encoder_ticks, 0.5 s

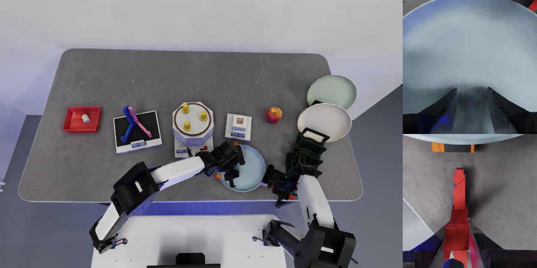R joints -13 72 37 -53 3 -73, 169 -349 18, -2 -4 -100, 86 -50 1, 14. L joints -58 125 89 -18 12 19, 256 -182 33, 9 -59 -80, -99 -16 1, 30. Camera -1 -6 942, 41 -4 -91, -2 -100 3
1906,2863,2465,1442,2079,1214,14,1392,3475,3062,1844,2189,2262,30

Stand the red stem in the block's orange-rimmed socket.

1976,2887,2478,1445,2081,1281,0,1393,3486,3048,1811,2171,2260,31
